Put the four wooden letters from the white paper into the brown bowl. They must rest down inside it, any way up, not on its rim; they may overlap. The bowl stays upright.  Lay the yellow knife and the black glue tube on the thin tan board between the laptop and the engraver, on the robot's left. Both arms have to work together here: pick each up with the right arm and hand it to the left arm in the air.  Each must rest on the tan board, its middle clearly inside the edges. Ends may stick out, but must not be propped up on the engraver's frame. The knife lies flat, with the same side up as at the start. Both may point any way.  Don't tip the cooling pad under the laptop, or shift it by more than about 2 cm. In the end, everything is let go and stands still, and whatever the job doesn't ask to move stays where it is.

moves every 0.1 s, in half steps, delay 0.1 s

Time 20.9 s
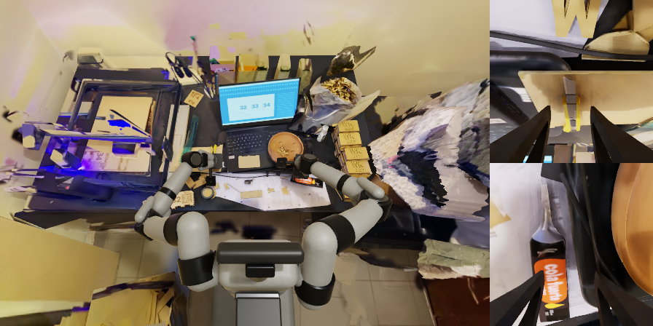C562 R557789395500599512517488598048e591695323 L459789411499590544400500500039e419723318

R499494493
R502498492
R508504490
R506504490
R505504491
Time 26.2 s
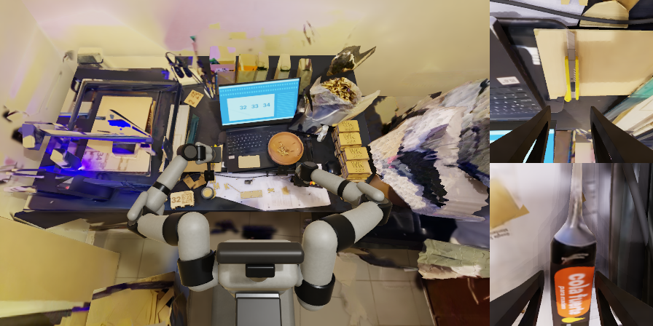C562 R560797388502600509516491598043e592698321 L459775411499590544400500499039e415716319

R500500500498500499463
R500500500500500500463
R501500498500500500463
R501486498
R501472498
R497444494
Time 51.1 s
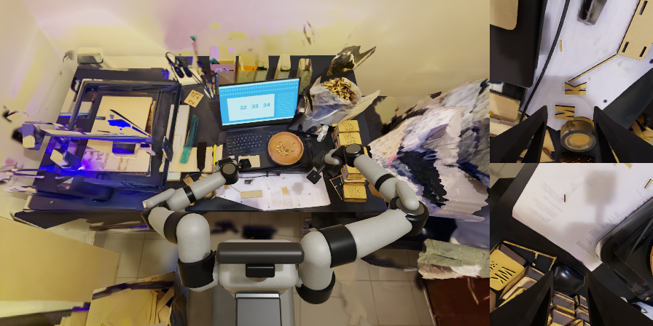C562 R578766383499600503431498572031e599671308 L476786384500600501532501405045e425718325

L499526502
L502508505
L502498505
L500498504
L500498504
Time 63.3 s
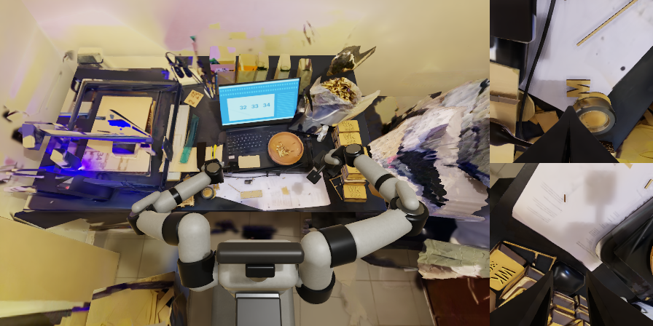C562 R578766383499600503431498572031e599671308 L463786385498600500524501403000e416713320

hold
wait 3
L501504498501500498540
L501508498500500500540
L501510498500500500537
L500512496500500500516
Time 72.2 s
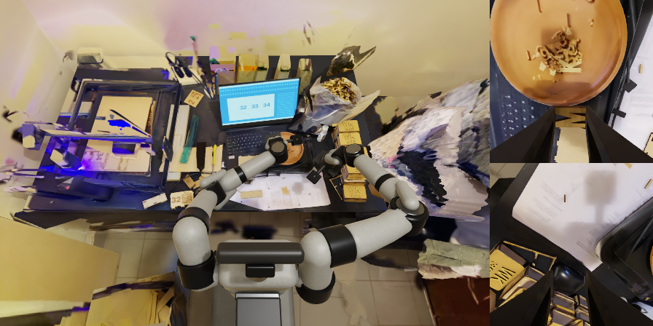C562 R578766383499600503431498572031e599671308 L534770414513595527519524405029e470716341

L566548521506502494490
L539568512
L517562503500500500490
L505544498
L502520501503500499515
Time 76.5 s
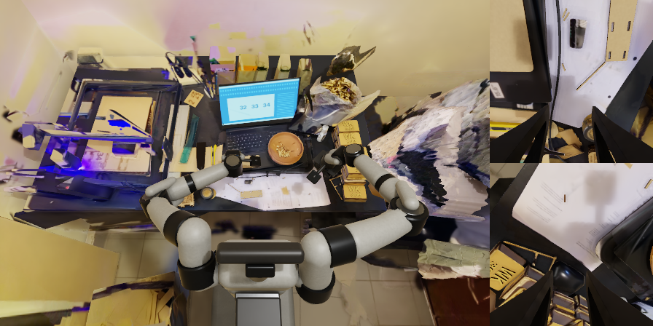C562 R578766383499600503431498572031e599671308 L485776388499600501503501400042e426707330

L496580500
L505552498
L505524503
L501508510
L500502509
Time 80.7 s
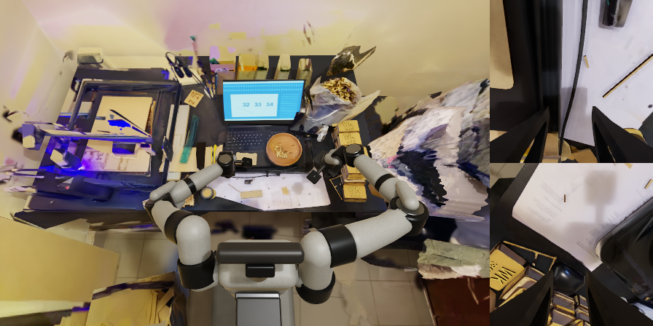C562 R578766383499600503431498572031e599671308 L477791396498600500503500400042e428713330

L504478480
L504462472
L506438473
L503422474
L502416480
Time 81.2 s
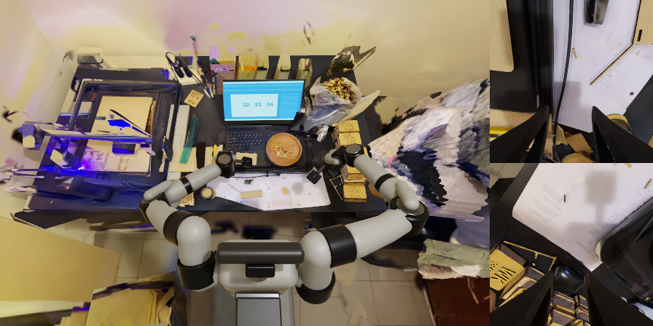C562 R578766383499600503431498572031e599671308 L477782393499600501503501400042e425709329

L503420483
L503448483
L503470486
L505490487
L505500487e500490500
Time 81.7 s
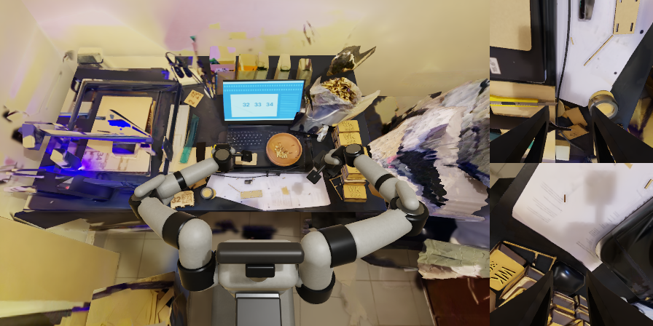C562 R578766383499600503431498572031e599671308 L476767391498600502504502400042e421699328

L508502490
L506502494
L505502496
L506504494
L505504496
L502504497
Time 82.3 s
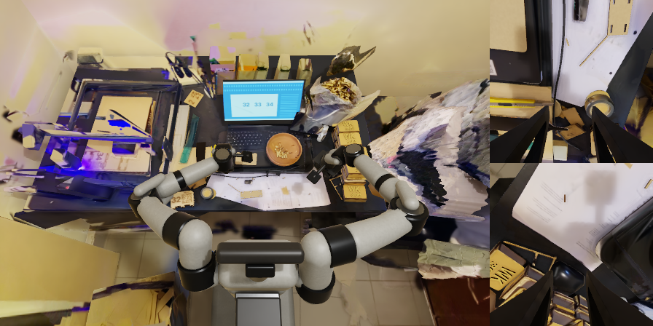C562 R578766383499600503431498572031e599671308 L477766390499600500503500400042e421698329

hold
hold
hold
hold
hold
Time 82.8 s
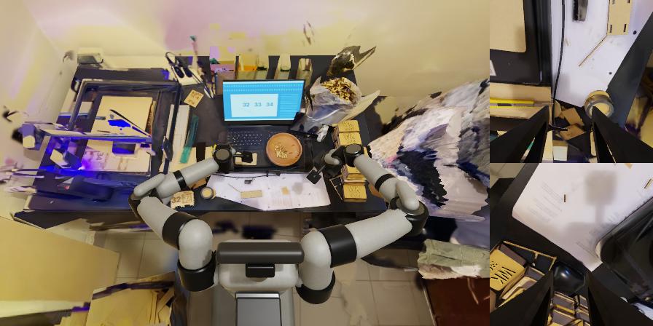C562 R578766383499600503431498572031e599671308 L477767390499600500503500400042e421698329

hold
hold
hold
hold
hold
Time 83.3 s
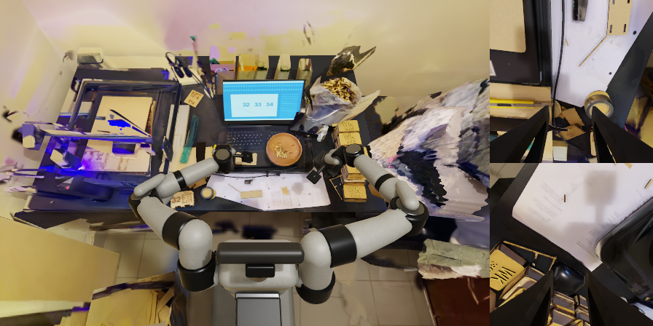C562 R578766383499600503431498572031e599671308 L477767390499600500503500400042e421698329

hold
hold
hold
hold
hold
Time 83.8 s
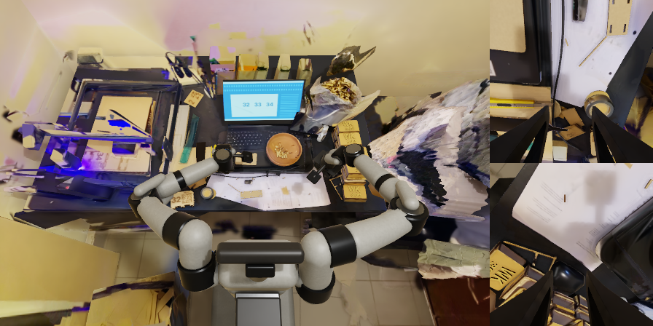C562 R578766383499600503431498572031e599671308 L477767390499600500503500400042e421698329

done
